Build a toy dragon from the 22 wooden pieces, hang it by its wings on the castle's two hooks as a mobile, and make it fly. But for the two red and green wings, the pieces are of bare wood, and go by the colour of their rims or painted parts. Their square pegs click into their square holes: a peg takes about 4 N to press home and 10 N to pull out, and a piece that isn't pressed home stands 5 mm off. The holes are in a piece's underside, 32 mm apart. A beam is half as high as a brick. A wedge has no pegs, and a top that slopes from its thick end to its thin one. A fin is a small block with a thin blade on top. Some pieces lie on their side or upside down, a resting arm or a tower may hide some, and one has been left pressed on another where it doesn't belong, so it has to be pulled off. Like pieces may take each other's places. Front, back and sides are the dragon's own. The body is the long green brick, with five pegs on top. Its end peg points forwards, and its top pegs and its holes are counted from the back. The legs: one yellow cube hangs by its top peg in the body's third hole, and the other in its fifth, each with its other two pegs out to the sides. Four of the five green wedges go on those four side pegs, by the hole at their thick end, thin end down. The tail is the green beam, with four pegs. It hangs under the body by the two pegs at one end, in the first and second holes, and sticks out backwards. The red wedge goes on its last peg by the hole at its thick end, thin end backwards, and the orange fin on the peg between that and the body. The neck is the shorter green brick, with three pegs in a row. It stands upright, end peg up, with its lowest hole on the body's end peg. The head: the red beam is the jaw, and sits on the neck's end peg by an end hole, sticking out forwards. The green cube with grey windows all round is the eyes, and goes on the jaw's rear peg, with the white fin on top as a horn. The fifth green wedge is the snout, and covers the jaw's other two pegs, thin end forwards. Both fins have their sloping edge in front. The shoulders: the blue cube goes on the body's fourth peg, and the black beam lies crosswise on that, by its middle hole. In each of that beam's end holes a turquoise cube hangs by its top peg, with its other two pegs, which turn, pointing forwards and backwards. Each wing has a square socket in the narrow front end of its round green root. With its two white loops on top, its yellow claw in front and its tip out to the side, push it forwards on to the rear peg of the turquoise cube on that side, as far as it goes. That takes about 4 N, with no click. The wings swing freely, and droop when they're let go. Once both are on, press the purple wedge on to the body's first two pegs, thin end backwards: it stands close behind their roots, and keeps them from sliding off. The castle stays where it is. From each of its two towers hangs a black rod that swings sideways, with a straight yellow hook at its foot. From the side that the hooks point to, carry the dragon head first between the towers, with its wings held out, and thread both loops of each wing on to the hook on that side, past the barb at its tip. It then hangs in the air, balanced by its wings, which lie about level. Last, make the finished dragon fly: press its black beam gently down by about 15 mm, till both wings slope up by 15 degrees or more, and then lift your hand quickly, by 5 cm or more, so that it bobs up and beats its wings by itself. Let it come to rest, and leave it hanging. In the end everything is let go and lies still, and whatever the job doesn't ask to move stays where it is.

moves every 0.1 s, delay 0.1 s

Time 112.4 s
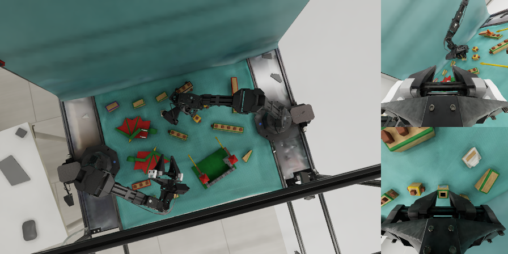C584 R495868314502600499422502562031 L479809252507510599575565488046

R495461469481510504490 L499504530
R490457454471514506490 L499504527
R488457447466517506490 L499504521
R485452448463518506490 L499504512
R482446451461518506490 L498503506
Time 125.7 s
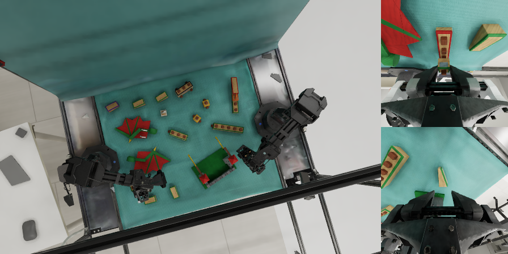C584 R575860247500600500567500426049 L431864211453587486530501405031

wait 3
L499502500
L499504500
L499504501
L499504500
L499503500
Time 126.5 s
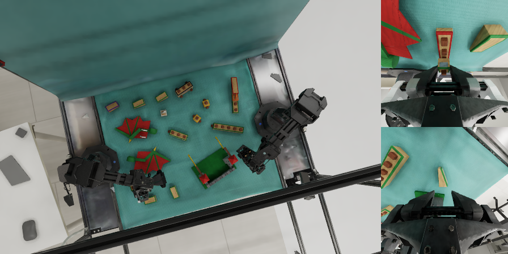C584 R575860247500600500567500426049 L431864211452587486530501405031

L500503500
hold
hold
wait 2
L500503500500502499490
L501505500499503499490
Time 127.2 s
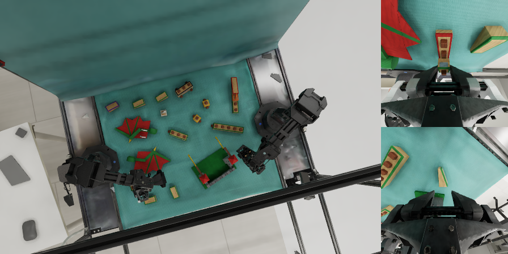C584 R575860247500600500567500426049 L431866211453587486530501405031

L501506500
L500507500
L501507500
L500507500501500499490
L500506501
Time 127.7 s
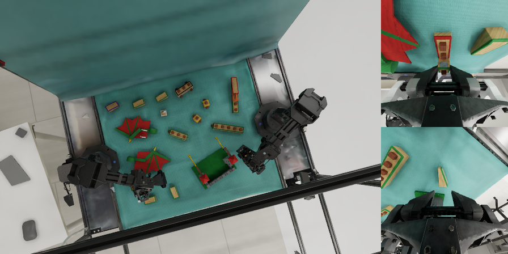C584 R575860247500600500567500426049 L431867211452587486529500404031

L501506500
L502507500
L502507500
L501504500
L501502500501501499490
L500502500
L499501499
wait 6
L499502500
hold
R501511500502500500500 L499502500
R501522500504500501500
R501529501504500501500
R503532504504499500500
R503528506 L499502500
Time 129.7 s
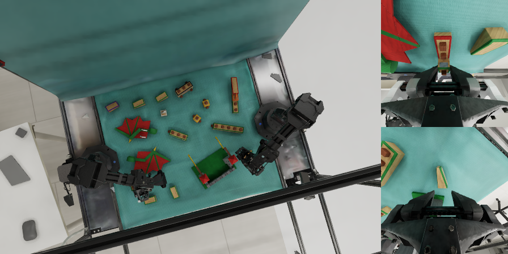C584 R574867246498600503567504426049 L431867211452587486529500404031

R504523505 L499502500
R504515505 L499502500
R504508505 L499502500
R504505506 L499502500
R504503506
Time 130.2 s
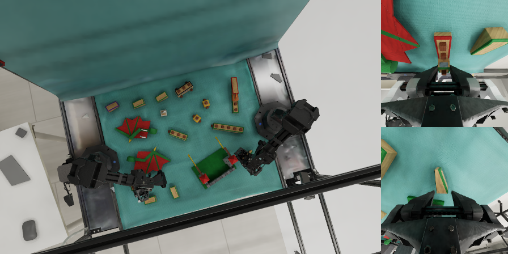C584 R574872246498600504568504426049 L431867211452587486529500404031

R504503506
R504503506
R503502504
R502501502 L499502500
hold
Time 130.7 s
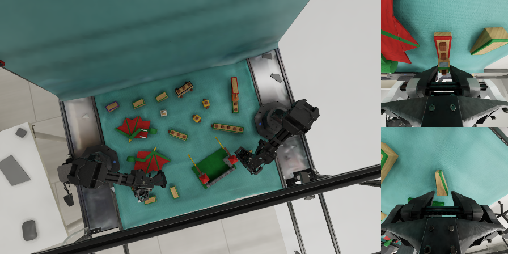C584 R575873247499600505567504426049 L431867211452587486529500404031

hold
R500500501500500500460
R500500500500500500460 L499502500
R500500500500500500464
R500500500500500500470
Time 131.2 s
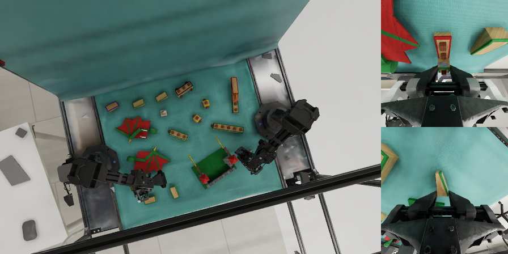C584 R575873248499600505567504426031 L431867211452587486529500404031

R500500500500500500470
R500500500500500500470 L499502500
L499502500
hold
hold
L499502500
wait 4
R500490500 L499502500500500500520
R499480500 L499502500500500500520
R496462502497505500490 L500501500501500500516
R492449504494510501490
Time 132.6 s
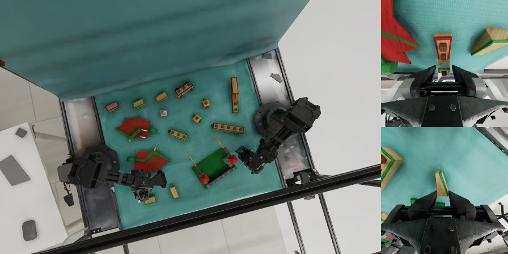C584 R577868249500600506567505426031 L431868211453587486529500404049

R489438512490517501490 L505490501
R488434518488522501490 L511479503
R493433524487523501490 L526469513501506494500
R499434526487523501490 L538463522502512488500
R503443526485524500490 L547466534505522482500
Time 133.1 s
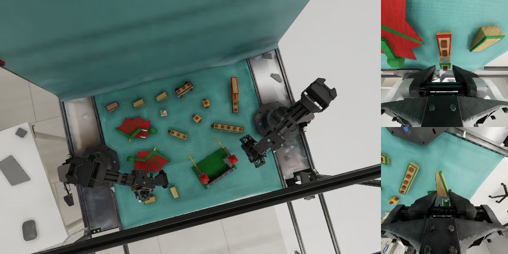C584 R575841258499600491542492410031 L436860215454589491521501402049

R505451526484526499490 L552470542508528477500
R499469523483529498490 L555467545512531476500
R493483519483531497490 L558462547514532475500
R489494516483532497490 L558454547517532477500
R488499515483532497490 L557448547518531478500
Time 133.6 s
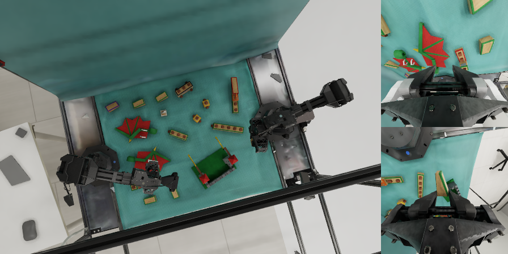C584 R576828268493595469501469405031 L457848234486596522474518405049

R485499515483532498490 L554440545520528479500
R483498516483532499490 L552434543522526480500
R480496518482533502490 L545432539523523482500
R477494519482534503490 L539431536522520484500
R459486518485529504490 L532447533518515487500
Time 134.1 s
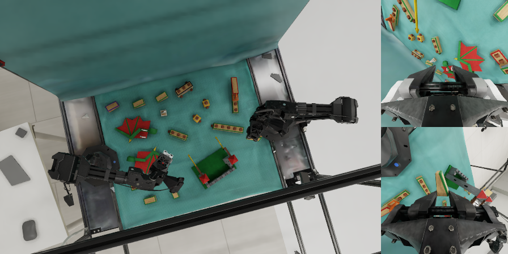C584 R569827275472584454459446426031 L475825251522584550446553434049

R443479515487524503490 L528461532514510489500
R430476510490519502490 L521480526508505492500
R423474507491516502490 L516492520504502494500
R420479504492513502490 L510496511502500496500
R419483500493512502490 L506496507
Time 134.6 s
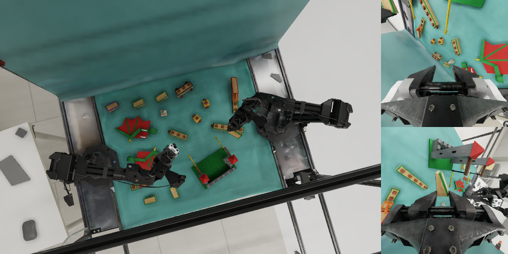C584 R542820280458577452442437449031 L483819260534575557445565447049

R418489497493512502490 L503496505
R417492495493512502490 L503494504
R419497493493512502490 L503495503
R419500491493512503490 L503495503
R426504490493511503490 L503495503
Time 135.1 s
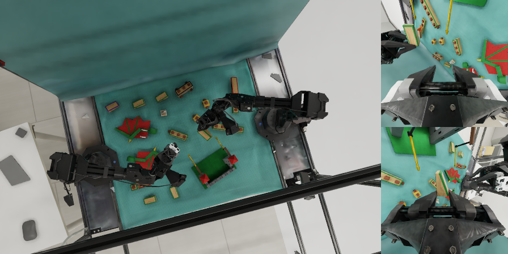C584 R509822278451574454433434466031 L483819261534575557445565448049

R432506488493511503490 L503496502
R443504489494509503490 L503496500
R452503490495508503490 L502497500
R464499493496506503490
R472496494496505503490
